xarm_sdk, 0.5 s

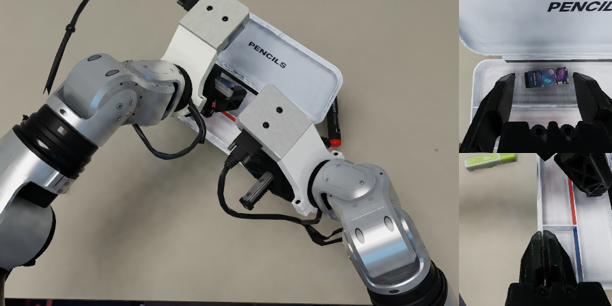R 325 -62 130, 45 66 -60, 82 -57 -1, 2. L 422 -27 133, 55 -39 -74, -57 -82 0, 55. Camera 97 -57 670, 39 3 -92, 7 -100 0
right.set_servo_cartesian([324.8, -61.5, 129.6, -178.6, -52.8, 53.8])
right.set_gripper_position(16)
left.set_servo_cartesian([422.2, -26.6, 132.7, -179.8, -42.3, -35.2])
left.set_gripper_position(564)

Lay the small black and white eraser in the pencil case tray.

right.set_gripper_position(0)
left.set_servo_cartesian([374.2, 5.0, 184.6, -180.0, -42.3, -35.6])
left.set_gripper_position(577)
